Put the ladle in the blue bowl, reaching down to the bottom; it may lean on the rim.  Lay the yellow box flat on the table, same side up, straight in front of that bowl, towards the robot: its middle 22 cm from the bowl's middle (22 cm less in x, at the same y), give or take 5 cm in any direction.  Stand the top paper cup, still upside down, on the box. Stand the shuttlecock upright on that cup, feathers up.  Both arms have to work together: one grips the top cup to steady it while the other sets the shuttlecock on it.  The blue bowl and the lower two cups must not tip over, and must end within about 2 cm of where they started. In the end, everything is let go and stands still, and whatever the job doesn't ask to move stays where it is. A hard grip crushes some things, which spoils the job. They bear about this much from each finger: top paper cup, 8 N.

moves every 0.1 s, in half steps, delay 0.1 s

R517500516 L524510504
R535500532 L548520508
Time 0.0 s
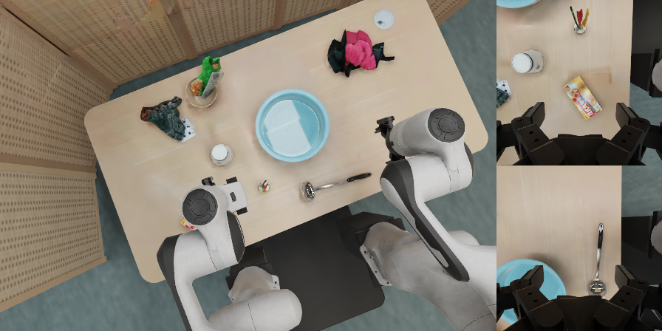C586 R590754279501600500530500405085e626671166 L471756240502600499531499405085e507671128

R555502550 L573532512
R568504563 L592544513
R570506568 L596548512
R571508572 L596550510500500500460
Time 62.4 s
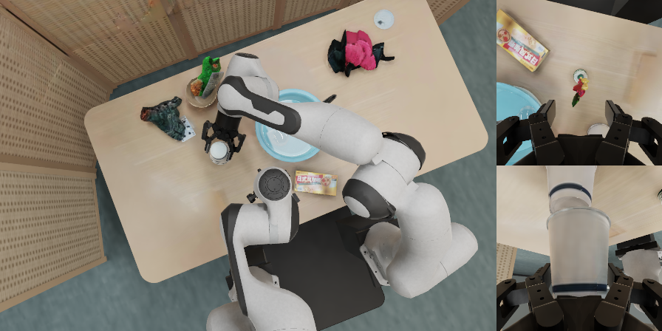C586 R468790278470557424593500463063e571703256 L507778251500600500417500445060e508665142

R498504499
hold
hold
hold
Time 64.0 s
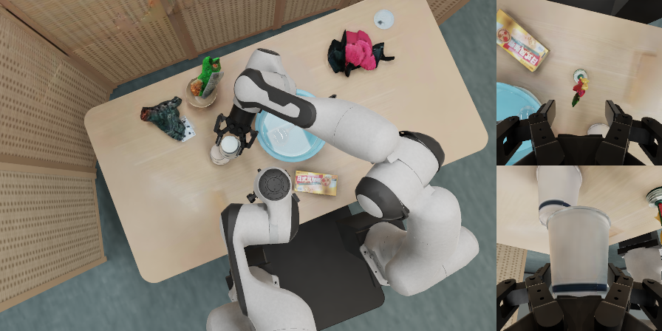C586 R478788282461555426588500453063e578695255 L507778251500600500417500445060e508665142

R623472486503526497500
R595480483503520497500
R594482479503522497500
R595484477504522499500
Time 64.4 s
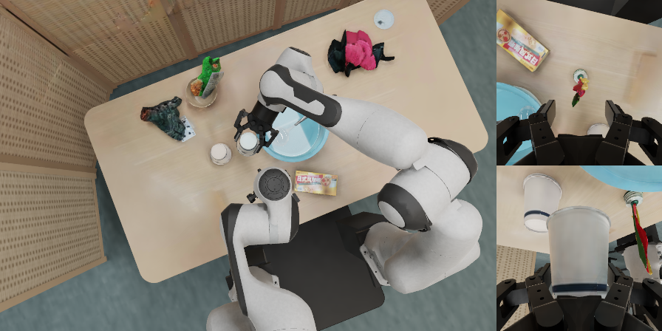C586 R492784284454556431583499444063e587685250 L507778251500600500417500445060e508665142

R605484474504526499500
R589486476504520499500
R594486471503522497500
R597488466503522497500
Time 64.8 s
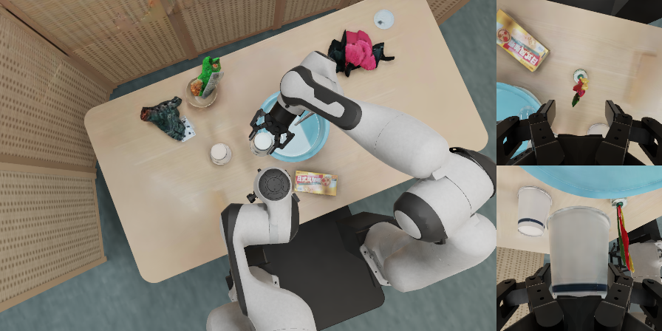C586 R503783284447556436577499436063e593678244 L507778251500600500417500445060e508665142

R605490460503526497500
R587492462504520499500
R590492458504522499500 L500512500500506500500
R591494453504522499500 L499524498500510500500
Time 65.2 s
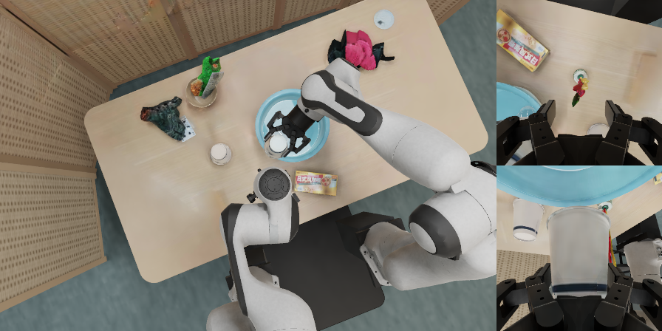C586 R515782282442556441571499429063e599672237 L507778251500600500417500445060e508665142

R600496447504524499500 L499536498500514500500
R583496453503520497500 L499532498499514498500
R584500451505522497500 L502536499498516499500
R585504446505524497500 L502538501498518499500
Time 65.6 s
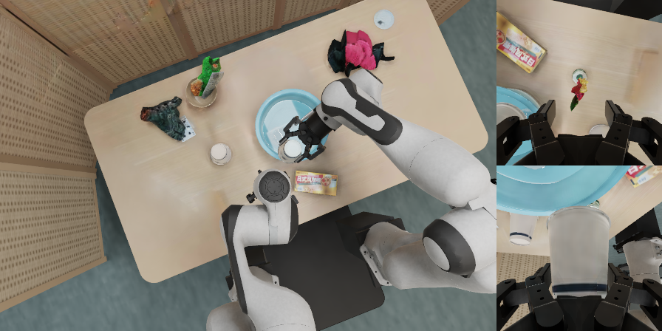C586 R526781278436556447564499423063e603668228 L506782251499600501415500448060e507665144

R594508440504526499500 L502542501498520499500
R579506448504522499500 L502534501498516499500
R574520443504522499500 L502536501498518499500
R569532438504524499500 L503538503499518498500
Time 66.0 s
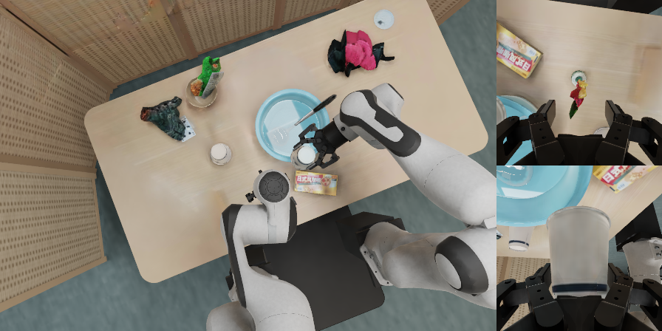C586 R536782273432556453556499417063e607665220 L506786250499600500412499453060e507664147

R568544428504528499500 L503542503499520498500
R556536438503522497500 L502534501497516497500
R550542439503520497500 L502534501497516497500
R541542444503520497500 L503530503497516497500
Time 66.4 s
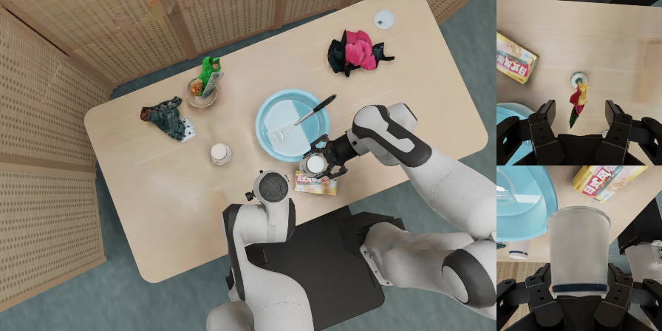C586 R543788266427556461546499411063e610663214 L507791250499600501409499459060e506663151

R538544447504520499500 L501528504499514498500
R536542449504516499500 L501526502499514498500
R531534454504514499500 L501522502499512498500
R527528462503512497500 L501516502498510499500
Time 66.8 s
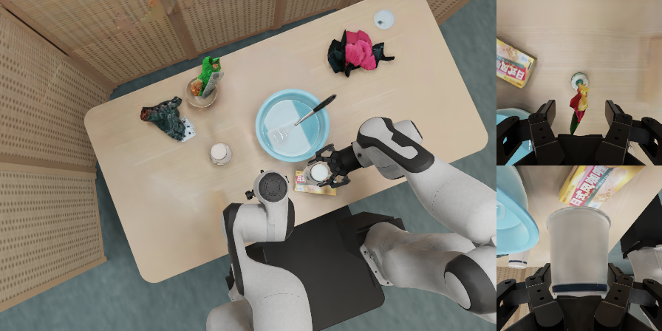C586 R547794260424556467539499408063e610663211 L507795250499600501407499463060e505663155

R523522469503510497500 L501510502498508499500
R521518472503508497500 L501506502498506499500
R520516472502508499500 L501504504
R518516473502508499500 L501502504
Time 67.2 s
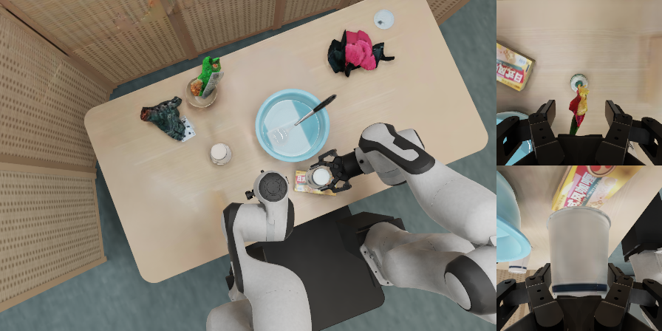C586 R548797257423556470536499407063e610663211 L507796250499600500406499465060e505663156

R520516472501508498500 L501502504
R520518474503506497500 L501502504
R517514477503506497500 L501502504
R514510482 L500500506
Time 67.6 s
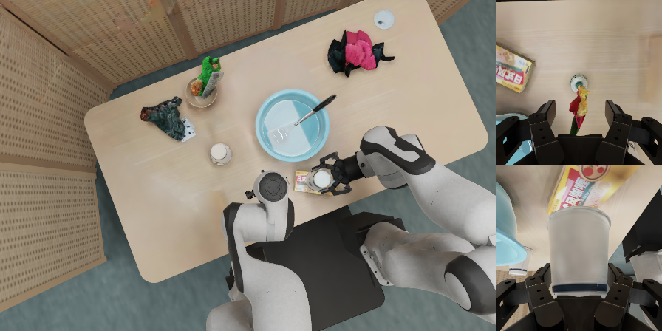C586 R549799256422556472533499406063e610663211 L507796250499600500406499467060e504663157

R512506482 L500500506
R512504484 L501498504
R512504484
R512504484
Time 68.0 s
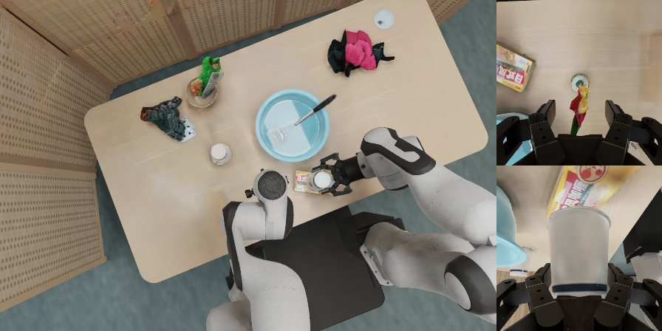C586 R550800255422556473532499405063e610663211 L507797251500600500406500467060e504663158

R510502485
R506500490
R503498495
hold
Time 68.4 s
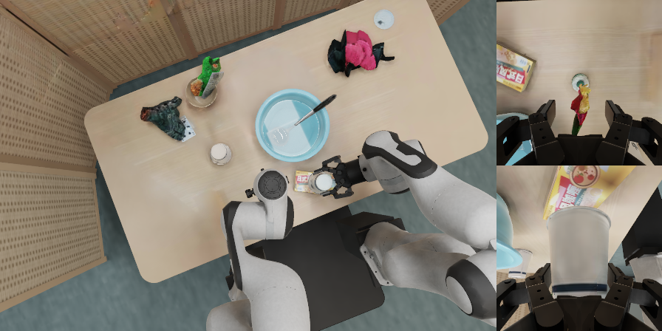C586 R551800254422557474531500405063e611663209 L507796251500600500406500467060e504663158

hold
hold
hold
hold
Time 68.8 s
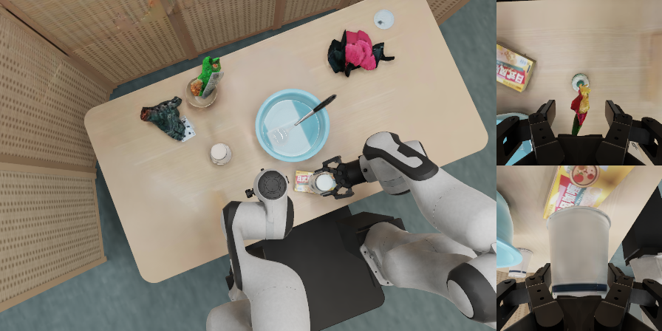C586 R551800253422558475531501405063e611662208 L507796251500600500406500467060e504663158

R498522501 L499500498500500500460
R496544501 L499500498500500500460
R498560501 L499500498500500500460
R498572499 L499500498500500500460
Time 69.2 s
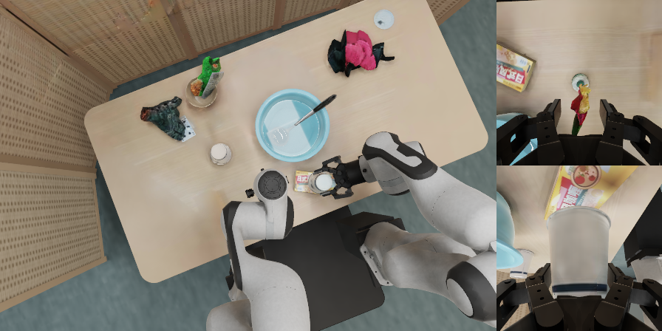C586 R551802253422558476530501405063e611663210 L507796251500600500406500467043e504663158

R497566503 L499500498500500500461
R494556508 L499500498500500500470
R492546510 L499500498500500500479
R491540513 L499500498500500500488
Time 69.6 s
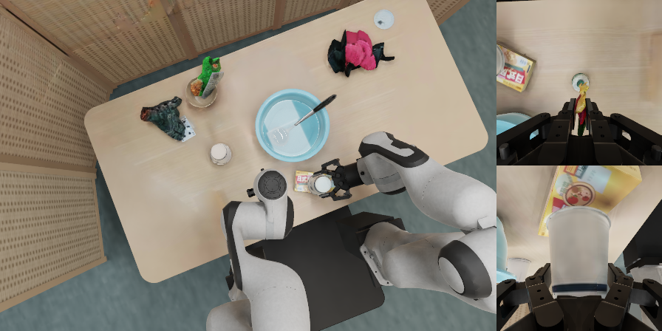C586 R552810252422558476530501405063e608664220 L507796251500600500406500467010e504663157

R492530510 L499472498500500500490
R492522510 L501444498500500500490
R492516510 L517420502500504500490
R492512510 L533404506502506499490
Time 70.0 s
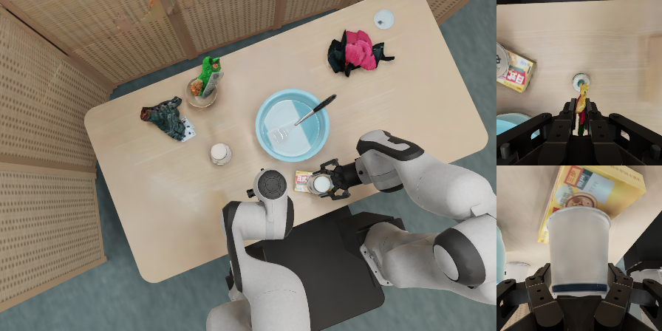C586 R552812252422558475531500405063e607666224 L507794250500600498406499467010e504663155

R494510510 L546400509504510499490
R494510508 L560408507504512499490
R495510505 L568418507501512498490
R497508503 L576424507499514498490
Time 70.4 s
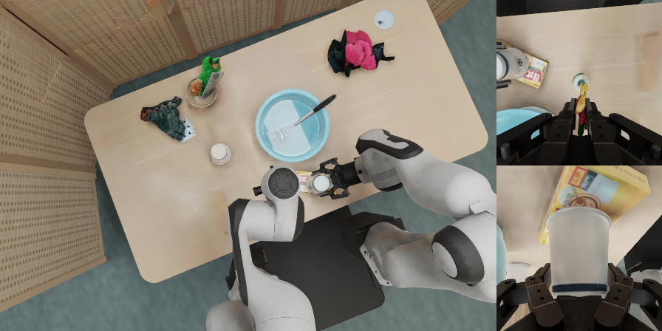C586 R551812253422558475531500405063e606666225 L513781252499600500404499472010e505664146

R497506503 L560446507499508498490
L569454509499508498490
L577460509499508498490
L589458509498510499490
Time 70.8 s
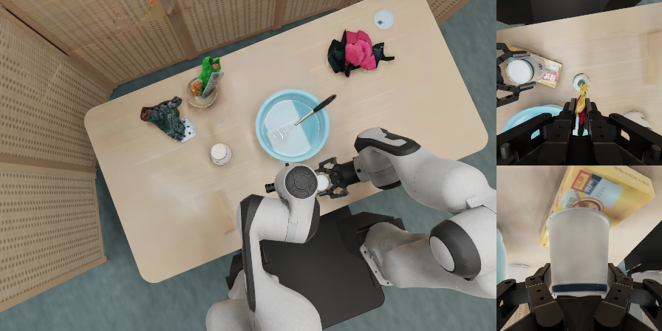C586 R551814254422558474531500405063e606667227 L521772253499600501402499479010e504665142

L575468509498508499490
L577470511497508497490
L575476511497508497490
L573480512495506497490
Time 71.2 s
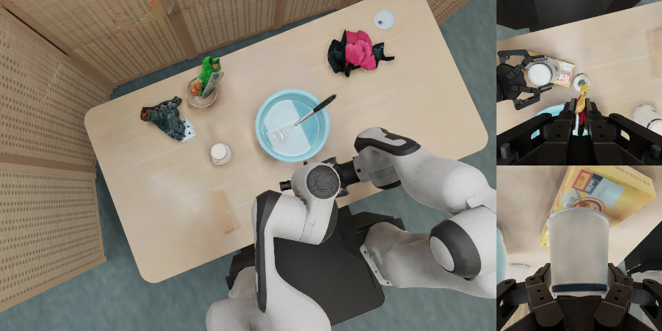C586 R551814254422558474531500405063e606667227 L531766254499600502401499485010e504665142

L571484512495506497490
L561488511495504497490
L552490509495502497490
L545492507
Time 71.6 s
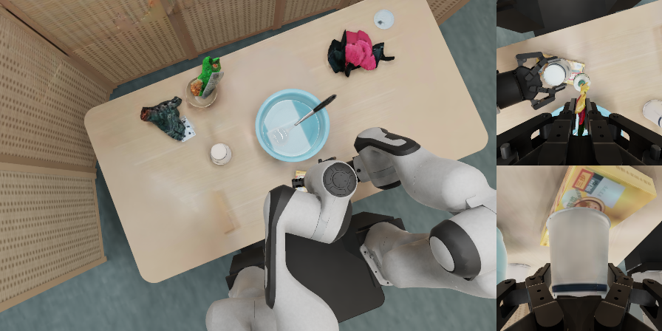C586 R551814254422558474531500405063e606667227 L539763255499600502401499490010e504665144

L541494506495500497490
L539494506
L536496505495502497490
L536496505
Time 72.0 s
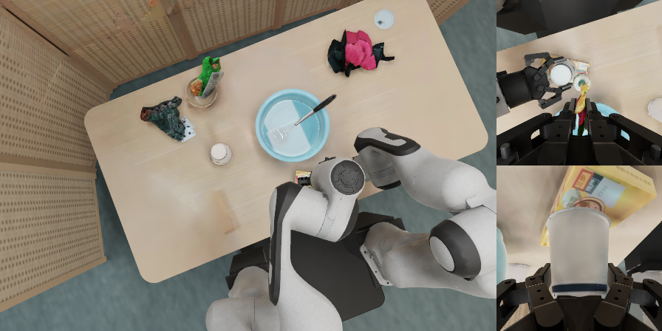C586 R551814254422558474531500405063e606667227 L542762255499600501400499491010e504664146

L536496505
L530498504
L526500504
L521502503
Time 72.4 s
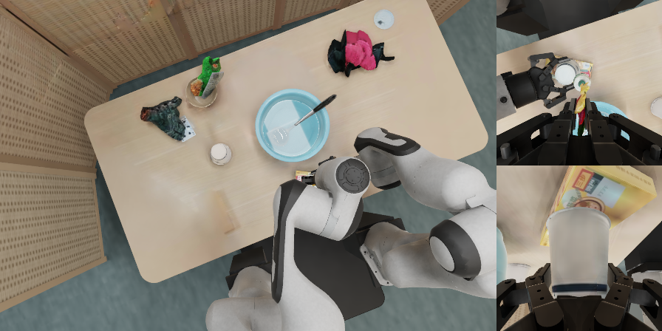C586 R551814254422558474531500405063e606667227 L545761256499600501400499493010e505664147

L519502501
L517502502
L511500501
L505500503
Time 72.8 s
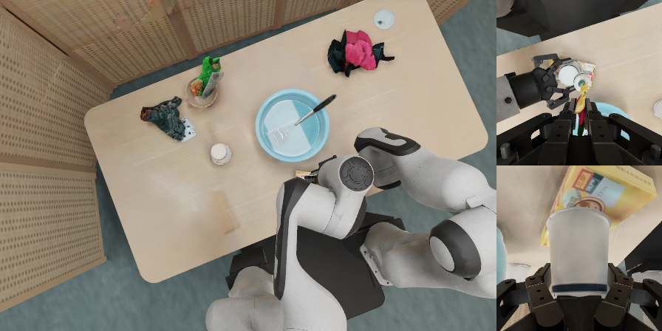C586 R551814254422558474531500405063e606667227 L547761256500600500400500492010e505664149

hold
L496500501
L494500500
L496500499
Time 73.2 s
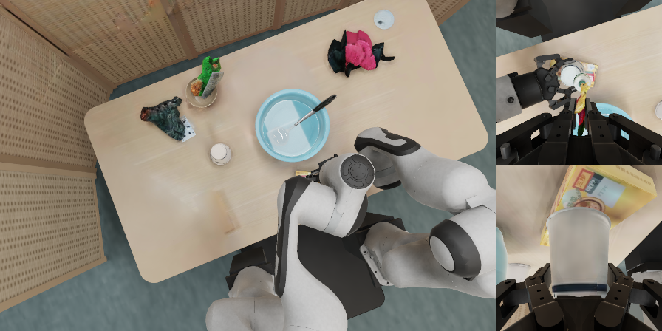C586 R551814254422558474531500405063e606667227 L548761256500600499400500492010e505664150

L496498499
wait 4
L517506495
L533512493
L540516494
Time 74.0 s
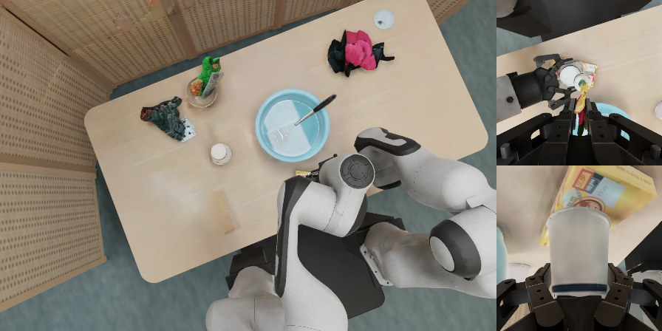C586 R551813254422557474531500405063e606667227 L548762256500600499400500492010e505664150

L540522496
L536526503
L531530506
L525526508
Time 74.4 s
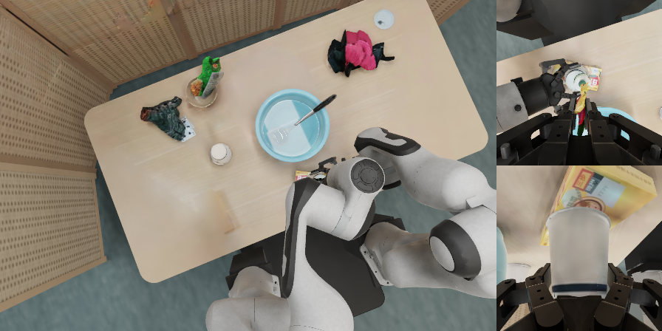C586 R551813254422557474531500405063e606667227 L552763254499600499400499493010e506664150

L517526510
L513526509
L511526510
L508528508
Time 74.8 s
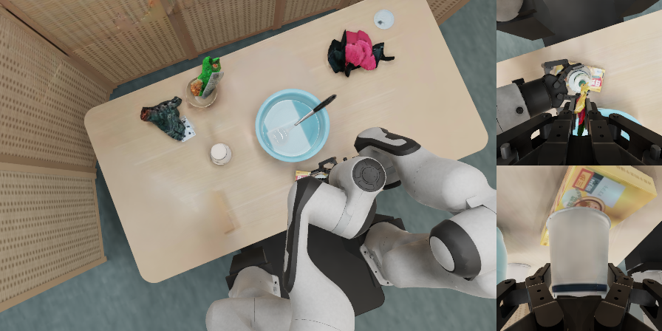C586 R551813254422557474531500405063e606667227 L554766254499600498400499492010e506663152

L508532506
L505528505
L505522505
L505518505
